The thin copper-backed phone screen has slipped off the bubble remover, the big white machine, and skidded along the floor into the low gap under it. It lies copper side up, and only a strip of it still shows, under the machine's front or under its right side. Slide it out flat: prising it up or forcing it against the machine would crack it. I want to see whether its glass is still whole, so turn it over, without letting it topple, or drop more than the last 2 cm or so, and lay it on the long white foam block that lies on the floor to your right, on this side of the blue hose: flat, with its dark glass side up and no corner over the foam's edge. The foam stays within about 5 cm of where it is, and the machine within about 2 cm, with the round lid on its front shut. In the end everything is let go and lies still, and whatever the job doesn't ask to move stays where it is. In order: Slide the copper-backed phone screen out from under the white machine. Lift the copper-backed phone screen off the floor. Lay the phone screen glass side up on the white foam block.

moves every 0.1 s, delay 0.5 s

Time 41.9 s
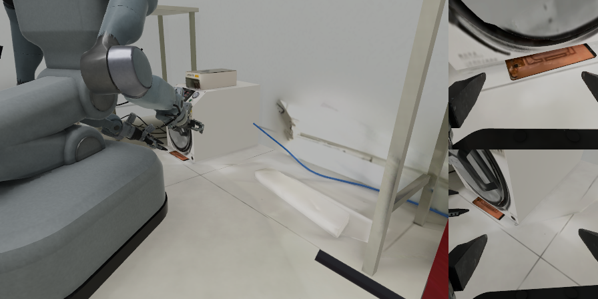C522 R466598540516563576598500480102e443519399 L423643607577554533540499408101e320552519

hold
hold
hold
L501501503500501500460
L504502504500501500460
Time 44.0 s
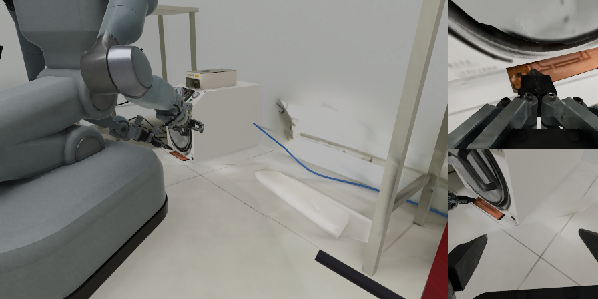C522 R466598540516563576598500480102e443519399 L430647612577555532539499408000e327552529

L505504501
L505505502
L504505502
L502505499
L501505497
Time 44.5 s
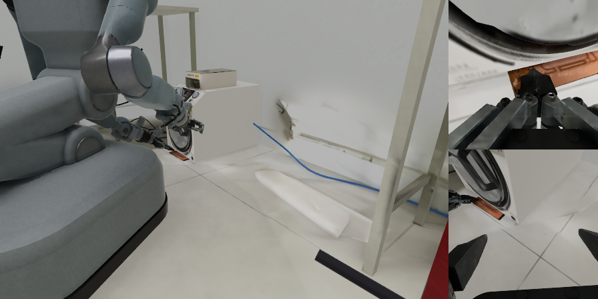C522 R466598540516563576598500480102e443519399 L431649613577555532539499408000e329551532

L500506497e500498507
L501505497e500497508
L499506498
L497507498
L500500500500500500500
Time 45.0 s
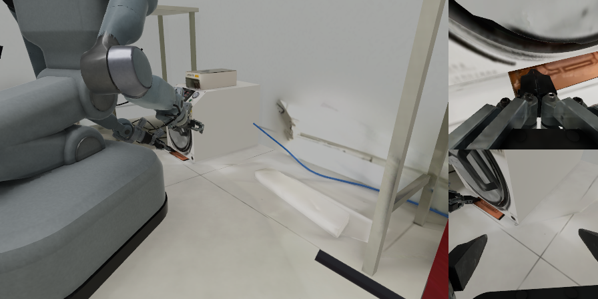C522 R466598540516563576598500480102e443519399 L432652614577555532539499408000e332551534

L500500500
hold
hold
L499503498
L498505498
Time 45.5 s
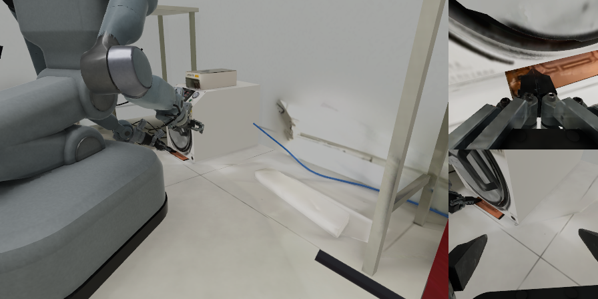C522 R466598540516563576598500480102e443519399 L433652614578554532539499408000e332550536

L492505494
L485505490
L474504484
L467504480
L477504485
L478504484
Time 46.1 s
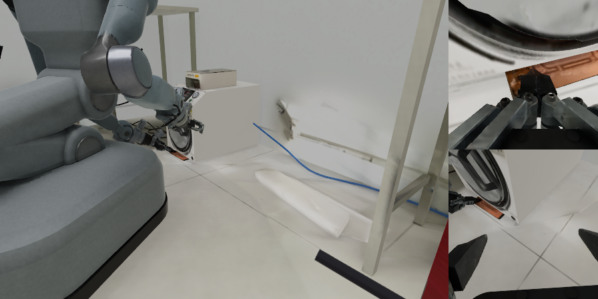C522 R466598540516563576598500480102e443519399 L433652614578553532539500408000e331550535

L472504480
L476504485
L479504486
L478504484
L475505485
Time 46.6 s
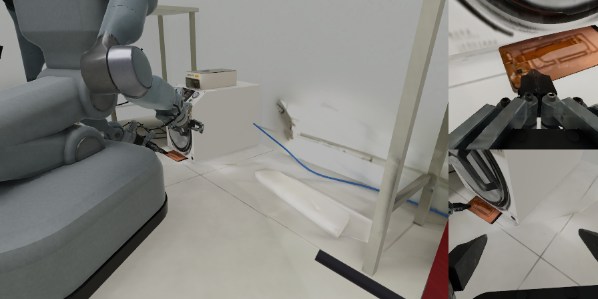C522 R466598540516563576598500480102e443519399 L422652608578553532539500408000e321550530

L485504490
L489503491
L489502492
L488502493
L489502494
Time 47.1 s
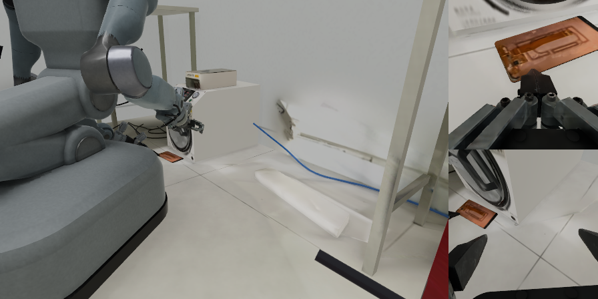C522 R466598540516563576598500480102e443519399 L412652602578553532539500408000e313549526

L491502494
L491502494
L492502494
L492502494
L493502495
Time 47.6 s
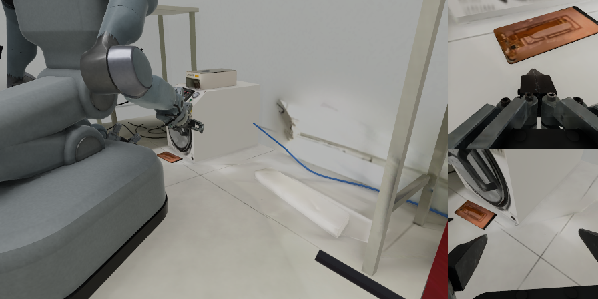C522 R466598540516563576598500480102e443519399 L406653599578554532539499408000e308548523

L496502497
L497502498
L498502498
L498502498
L498502498
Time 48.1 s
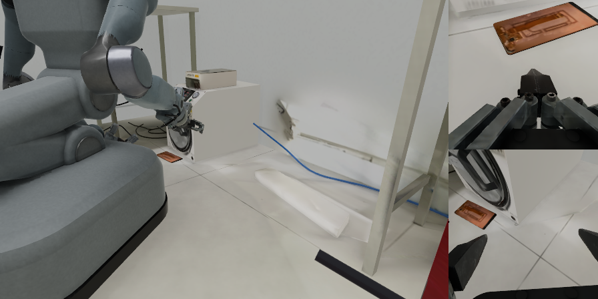C522 R466598540516563576598500480102e443519399 L403653597578554532539499408000e306547522

L498502498
L498502498
L499501499
L501495501
L504488503
L513486509500507503500
L522487515500514506500
L525486524501517507500
L524488524501517507500
L523493521500516508500
L526494520500516508500
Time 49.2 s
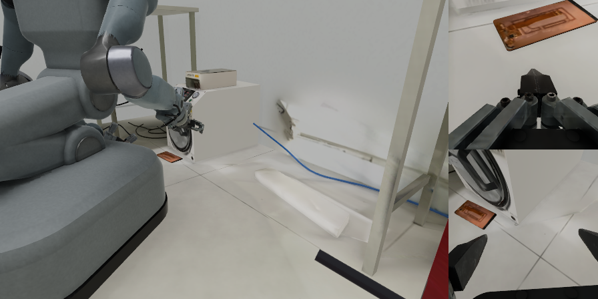C522 R466598540516563576598500480102e443519399 L402652596577557530537498407000e305546523

L525499519500517507500
L521504519500517508500
L511507514500509505500
L505506509
L499508501
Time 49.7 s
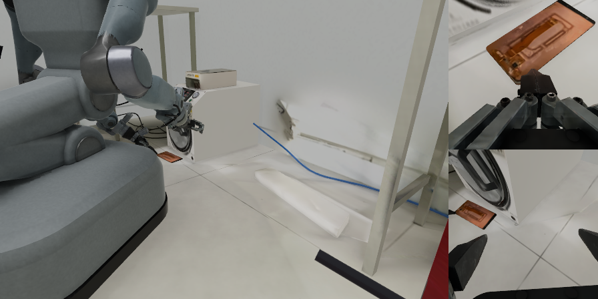C522 R466598540516563576598500480102e443519399 L412650603573568506509500400000e312543540

L503505501
L496505496
L489505490
L478505482
L471505476
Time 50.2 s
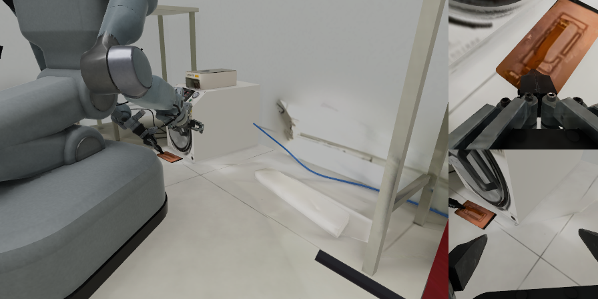C522 R466598540516563576598500480102e443519399 L418652609567574494492499400000e326541553

L471505475
L500500500500500500500
L500500500
L501500501
L501500501
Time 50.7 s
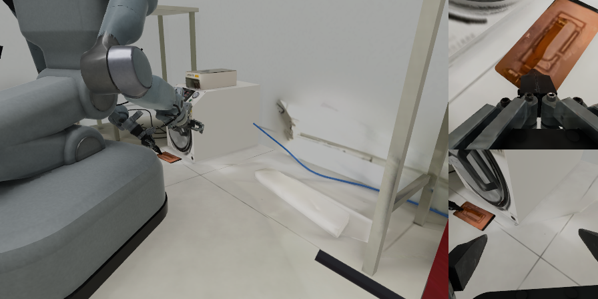C522 R466598540516563576598500480102e443519399 L414652606568573495492500400000e323541551

L504500502
L503500502
L502500501
L502500501
L498500498
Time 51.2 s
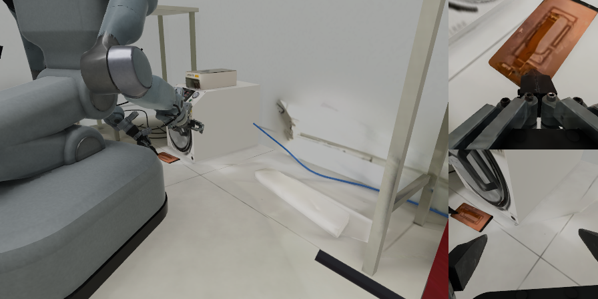C522 R466598540516563576598500480102e443519399 L411652604568573495492500400000e318541549

L495499495
L490499491
L489500490
L491499490
L496500494
L497500495
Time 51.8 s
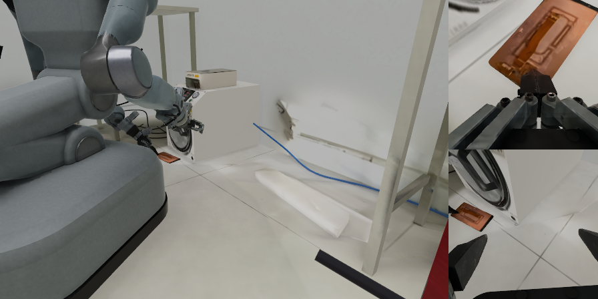C522 R466598540516563576598500480102e443519399 L411652604568573495492500400000e317541548

L496500495
L494500494
L494499495
L495499495
L496499495
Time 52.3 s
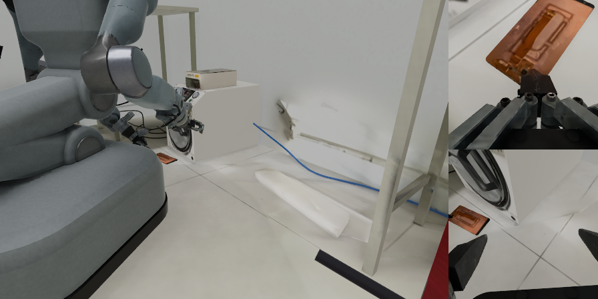C522 R466598540516563576598500480102e443519399 L407652601568573495492500400000e312541546

L498499497
hold
hold
hold
L500500500
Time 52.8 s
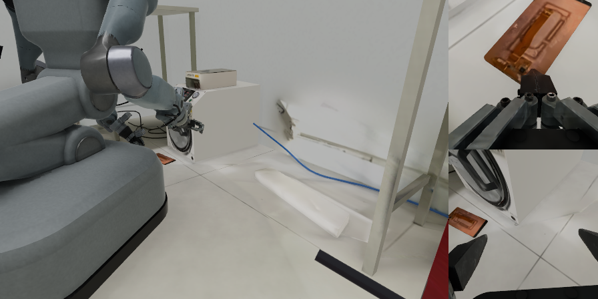C522 R466598540516563576598500480102e443519399 L404652599568573495492500400000e310540545

hold
hold
hold
hold
hold
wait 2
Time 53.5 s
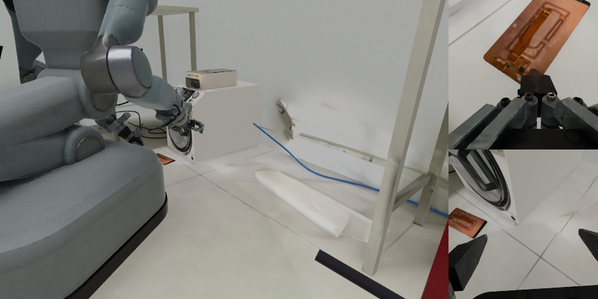C522 R466598540516563576598500480102e443519399 L403652598568573495492500400000e309540544

L500495500
L500489500
L504490502501507503540
L509493504503514506540
L513494509504516508540
L513494508504516508540
L511495507504517508540
L510496508504517508540
L511496508504516507527
L510496507503515507514
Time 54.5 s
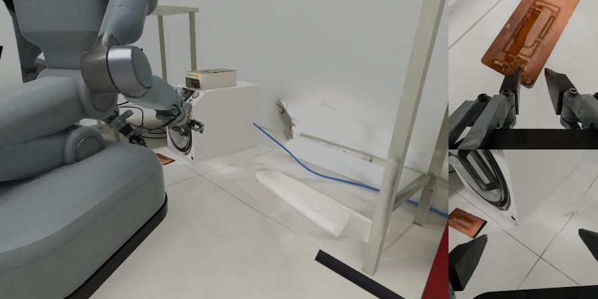C522 R466598540516563576598500480102e443519399 L403650598559579487476501403039e311538550

L507496505502510505505
L508496506503510504500
L506498505503513506500
L509496505502510505500
L508496505501504501500
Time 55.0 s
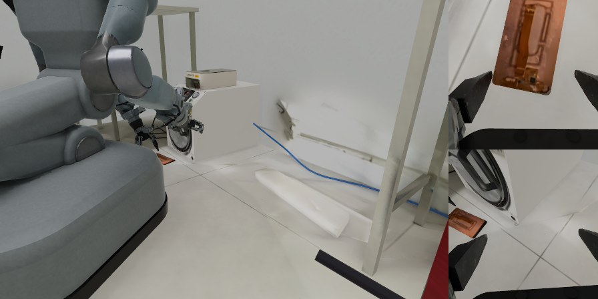C522 R466598540516563576598500480102e443519399 L407649600543587477451501413092e322535560

L501499503
hold
L503498500
L503498500
L502498500
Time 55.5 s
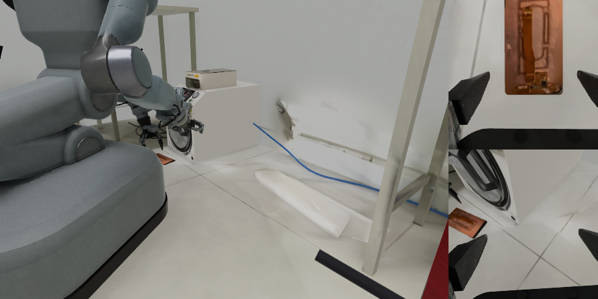C522 R466598540516563576598500480102e443519399 L410648602531592474437499423094e332532565

hold
hold
hold
hold
hold
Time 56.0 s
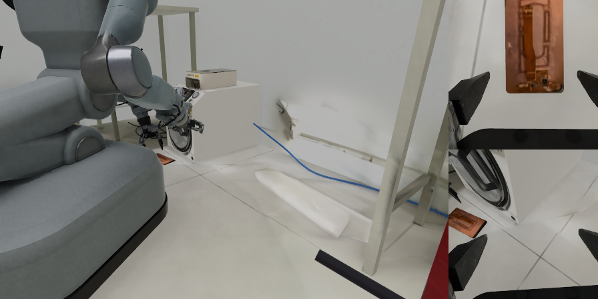C522 R466598540516563576598500480102e443519399 L410649602531592474436499423094e332532565

hold
L499504500
L499507499
L498509497
L500505496
L500506497
L500508498
L500509498
L500506498
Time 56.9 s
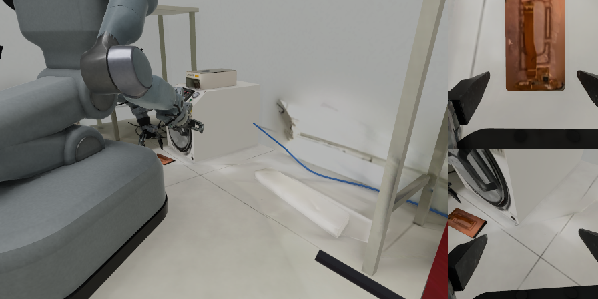C522 R466598540516563576598500480102e443519399 L409650603531592474437500423094e332532565

L500504498
L501502498500500500463
L501502498500500500463
L501501498500500500473
L500501497500501501486
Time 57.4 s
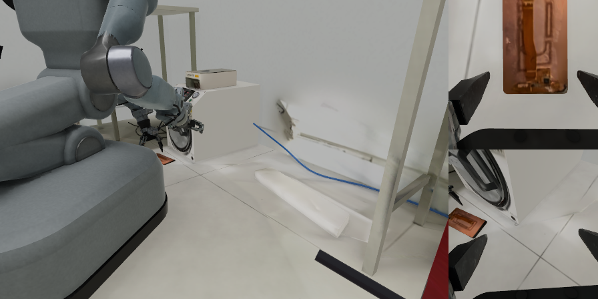C522 R466598540516563576598500480102e443519399 L409652602531591474437500423094e334533565

L500501498500501501486
L500501498500500500486
hold
hold
hold
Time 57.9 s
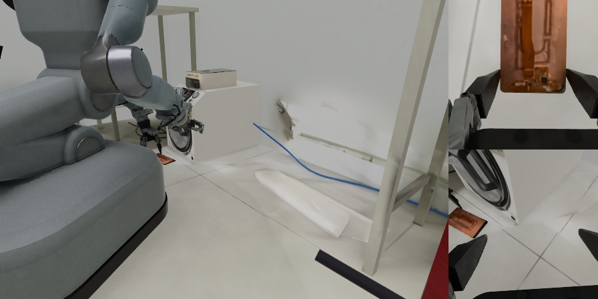C522 R466598540516563576598500480102e443519399 L409653602531592475437500423072e335533565

hold
hold
R501500499501498498500 L499492494
R502501499502495496500 L498483487
R502504497503493495500 L507476479498499495490
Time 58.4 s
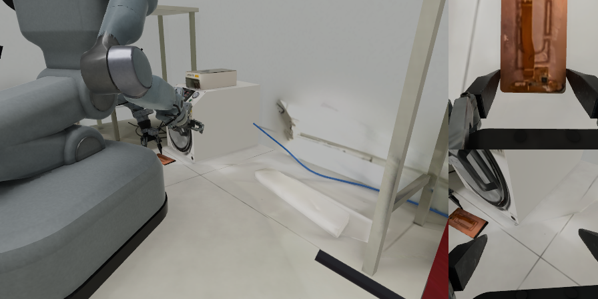C522 R466598540516563576598500480102e443519399 L410653602531592474436500423072e334533564

R504504496503492494500 L517472473495498490490
R504505495503493494500 L516475473495498490490
R505505495503493494500 L516477474495497490490
R504506495503492494500e519494499 L519476473494496488490
R505505496503492494500 L517478475495496489490
R503505496503492495500 L516479475495496489490
R503505497503492494500 L519478473494496488490
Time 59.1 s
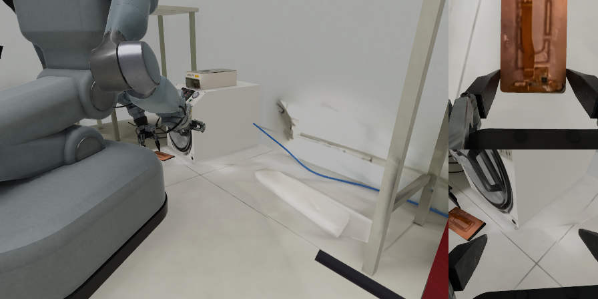C522 R466598541512557581599493490102e449517398 L410645593537588472439500421072e322533561

R505505498503493494500 L517480475495496489490
R505505499504493494500 L517480475495496489490
R505505499504492494500 L519478474494496488490
R505506498503493494500 L518480475494496489490
R504505499503493494500 L517481476495496489490
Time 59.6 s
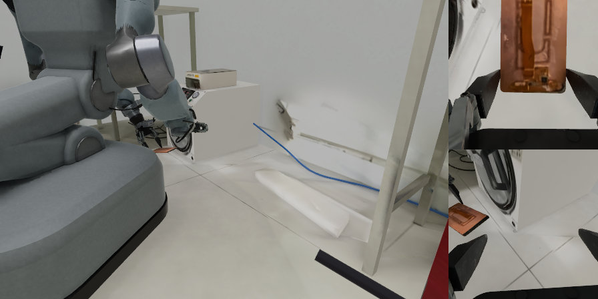C522 R468599539505550587598482505102e457515398 L418634578557575466446503416072e311536553

R504505500503492494500 L518479475495496489490
R503506500503493494500 L518480476494496490490
R502506500504493494500 L519479477494496489490
R501506500504492494500 L520478476494496488490
R503506501503493495500 L520479475495496489490
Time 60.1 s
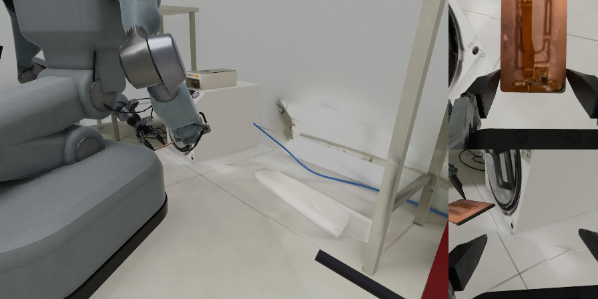C522 R469600539499544590595472515102e462515400 L426626566571561464453503412072e306538546

R502506502503493495500 L520478477495496489490
R500506502504492494500 L522476477494496488490
R501505501503492494500 L521477479494496489490e505510478
R501506501503493494500 L521475483494496489490e506510479
R501505503504492494500 L522470487494495488490
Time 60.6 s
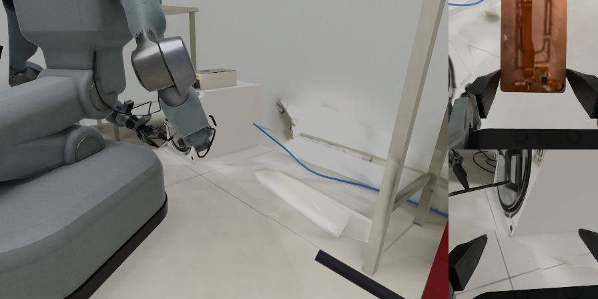C522 R470602540491538592589461525102e467517403 L434617553583543465460502408072e303541537

R501505502504493495500e514504510 L521472490495495489490
R502505503504492493500e518503512 L512483494478494500490
R498507503505489492500 L505493499461493510490
R499506504505488492500 L502496503457493513490
R502507504505489491500 L503496501456494513490
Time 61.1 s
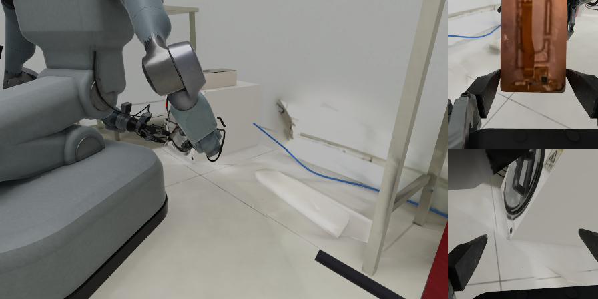C522 R469604541481533593579450534102e471519407 L443607542592523468467499406072e304545527

R502506504506489491500e522503519 L503497501456494513490
R500506504506490492500e534497523 L503497503457493513490
R499507503505489491500 L502497503457492513490e508506483
R497507503505488492500 L502497502456492513490
R499506504505488492500e536492531 L502497502456493513490
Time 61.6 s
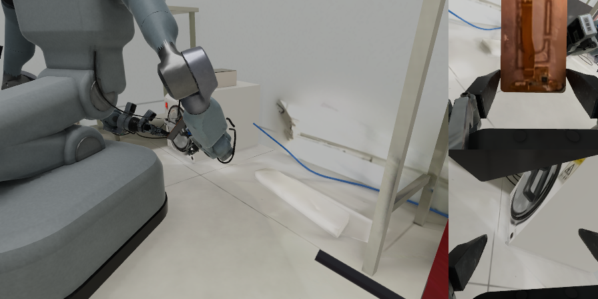C522 R468606542468528591564436542102e479522413 L446602539594516469483445418072e306547522

R498507504505488491500 L502496503457493513490e484484545
R498506504505489491500 L499502501454495516490e482478560
R499506504505489491500e518497525 L499502498448495518490e488477558
R495506511503493495500e513500523 L499502497462497513490e493481545
R490507516 L497503497477499509490e495484536
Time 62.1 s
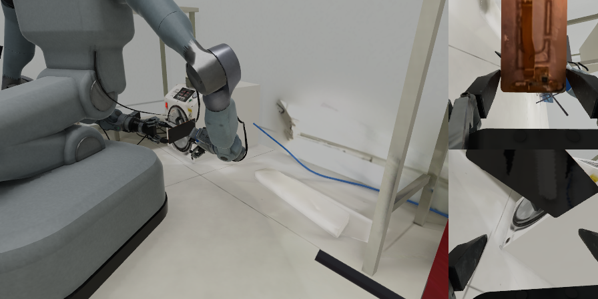C522 R468607545454523586545423545102e493522425 L446602537594514469510401486072e308549517

R486506515 L498503498493500504490e498489524
R489505512
R494503509e508498513 L502496501
R496503508e511495514 L502496504e502493516
R495504505 L502497505e503491520
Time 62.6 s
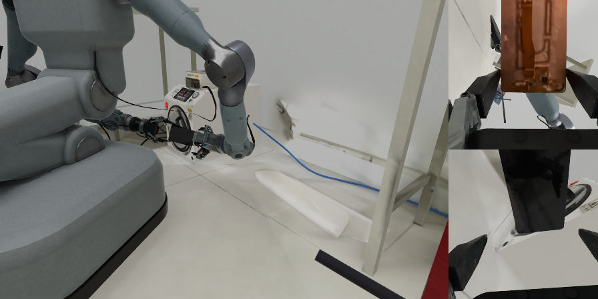C522 R466610549443524579527414544102e502521437 L447600537594513470526415546072e304542534

R495503505 L501499501
R495503506
R496502506e506498510
R496502506e508496512 Le503491520
R497502503 Le504489523
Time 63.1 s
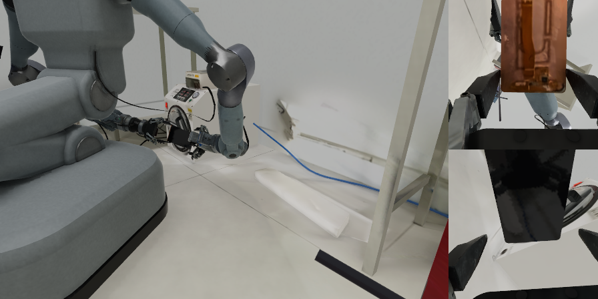C522 R461612554443523579527415544102e503522443 L446601537594514469528417549072e303539541

R499501501
hold
hold
hold
hold
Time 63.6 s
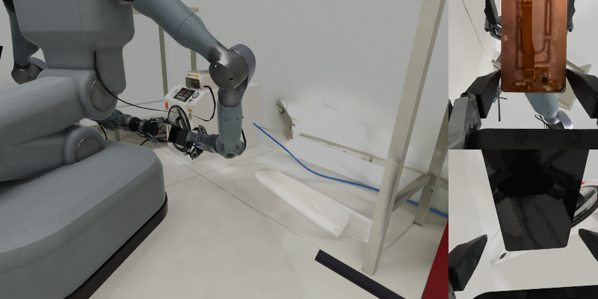C522 R459612557443523579527415544102e504523446 L447600537594513469528417549072e304537545

hold
hold
hold
hold
R501499500500500500486
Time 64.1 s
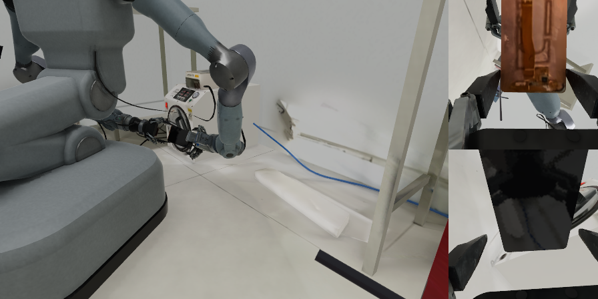C522 R459613557443523579527415545102e505523447 L446601537594514469528417548072e304536548

R502497500500500500486
R501497501500500500460
R498498502500500500467e506495506
R498498502500500500478e506495506
R498499500500500500486
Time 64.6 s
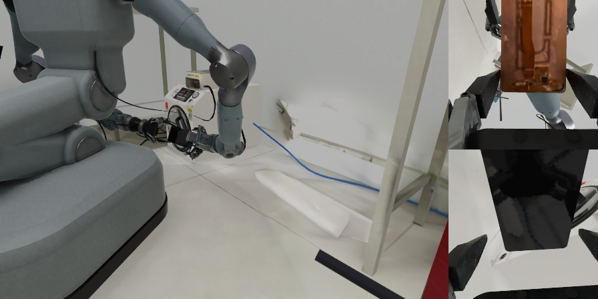C522 R459613557443523579527415545098e505522447 L446601537594514469528417548072e304535548

R498499500500500500486
R498499500500500500486
hold
hold
hold
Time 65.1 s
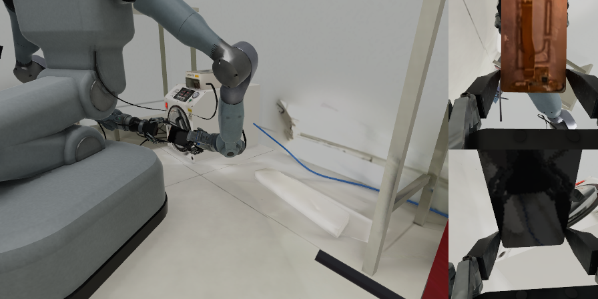C522 R460612557444524579527415545073e507521448 L446601537594514470528417548072e304535549

L500500500500501500526
L500500500500501500526
R509499493 L501501501500500500520
R518499486 L500502501500500500506e503494511
R528501479494504499490e516476495 Le503492514
R531502477489508498490e520465490
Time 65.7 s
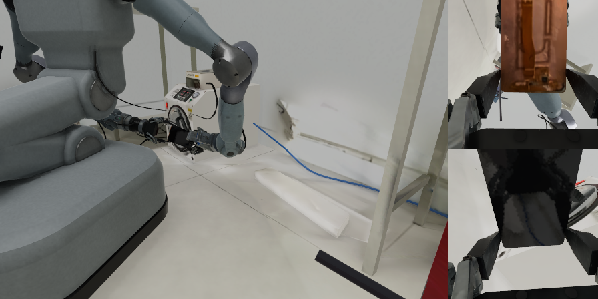C522 R460612557444524579527415545073e507520448 L446600537594514469528417548074e304535549

R521499481491505498490
R517497483491506499490
R524499480488508498490 Le503492513
R521498481490506498490 Le504491515
R520497483491506498490
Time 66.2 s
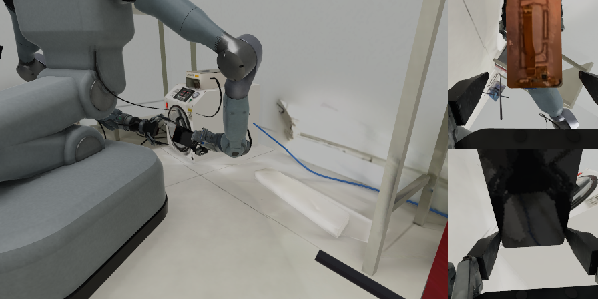C522 R468612552448529580528417548073e510515446 L447600537594513468528417548097e306534552

R524498480489508498490
R521499482491506498490
R519499483491506499490 Le503493512
R525500480489508499490 Le504492513
R523499482490506498490
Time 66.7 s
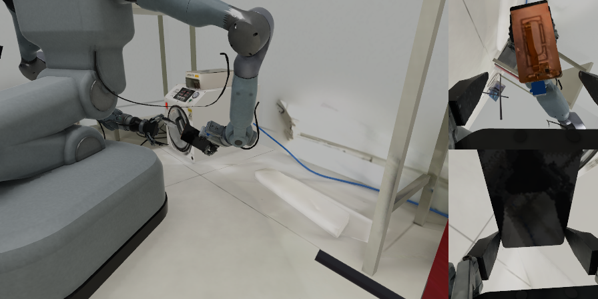C522 R480611543459545579532426559073e517499441 L447600537594513468528417548097e307532555

R521499482490506498490
R524500480489508498490
R522500482491507498490
R521500483491507498490 Le504494510
R526501480488508498490 Le504494510
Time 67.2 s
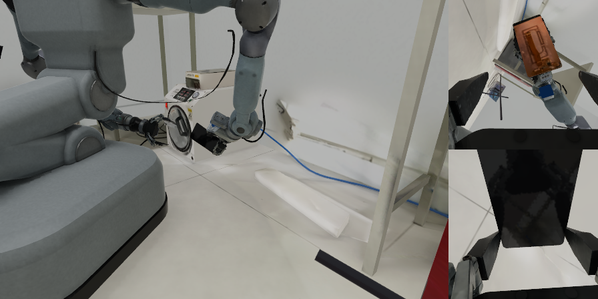C522 R493611534472561574538436567073e520485440 L446601537594513468528417548097e307531557

R523500483490506498490
R523499485491506498490
R527499483489508498490
R525498487491507497490
R525498488492507497490
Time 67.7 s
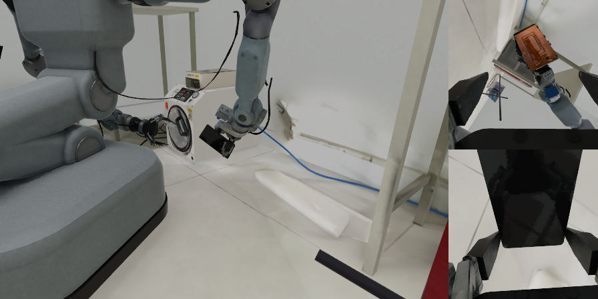C522 R505612524484575565546448572073e522474440 L446601537594513469528417548097e308530559

R527500484490508498490 Le503495507
R526499487491506498490 Le503495508
R527499488492506497490
R532500484490508497490
R529500487491507497490
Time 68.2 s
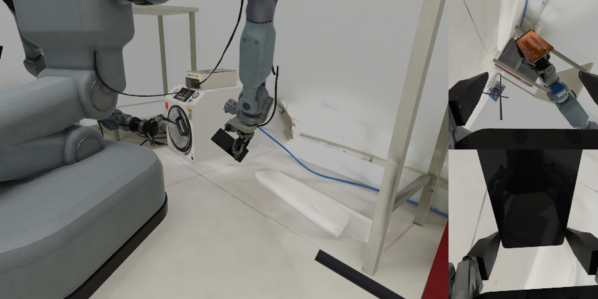C522 R517613515494586551554460574073e523465441 L446601537594513468528417548097e309529560

R530499489491507497490
R532501484489509497490
R530500488492507497490
R528501489492507497490
R531503485489509497490 Le502496505
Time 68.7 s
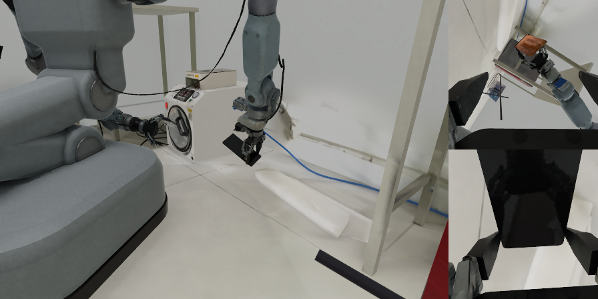C522 R529614505502594534563473573073e523462441 L446601537594513468528417548097e309528561

R528502489492507497490 Le503496506
R530502490492507497490
R532505484489509497490
R530503490492508497490
R530505491492508497490
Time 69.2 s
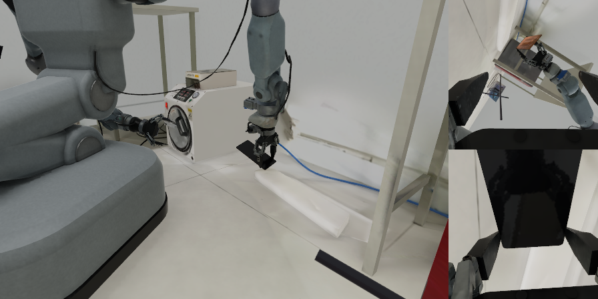C522 R543616495510599511572485568073e523464441 L446601537594513469528417549097e310528562

R529507489491508497490
R527506491493507497490
R520502496496505498490
R515505498496504499490e497521500
R514508499496504499490e496525502
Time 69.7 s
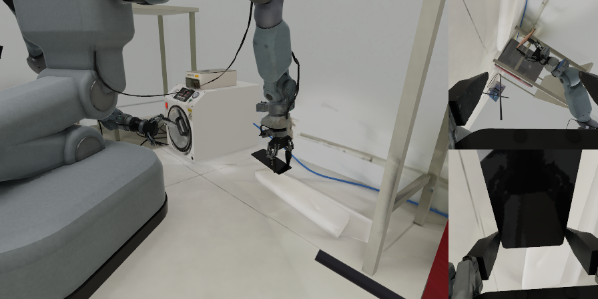C522 R554618488514599495579492561073e523471441 L446601537594513468528417548097e310527563

R512509498497505499490
R512506497497504498490
R510504499497503498490
R508504498497503499490
R508504499498503499490 Le502497504
